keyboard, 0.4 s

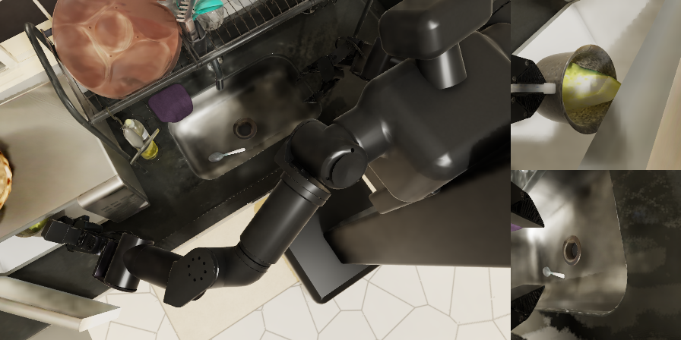R 160 1136 567, -61 76 -22, 34 0 -94, 68. L -560 1039 102, -79 55 28, 33 -1 94, 9. Camera 1216, 0 97 25, 100 0 0

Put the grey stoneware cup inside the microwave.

L> a15 f9 w14 e4 x9
